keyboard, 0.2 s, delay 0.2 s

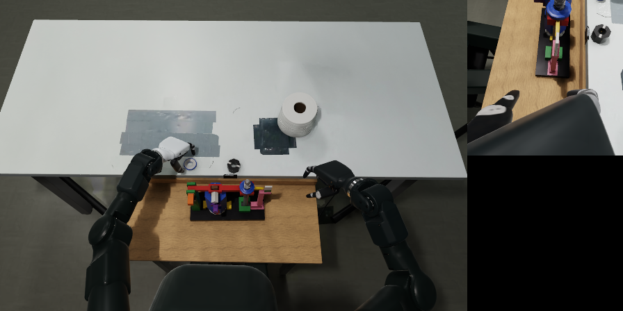R 218 971 377, -64 77 -5, -8 0 100, 54, tips -16 76 196, -9 142 189, -19 101 133, -40 110 125, -61 122 120. L -159 1120 525, 56 78 -28, 45 0 89, 66, tips 62 73 159, 54 171 157, 50 112 118, 72 114 107, 94 120 97. Camera 1145, 0 90 44, 100 0 0

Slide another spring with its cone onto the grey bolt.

R> z5 L> f3 s1 z5
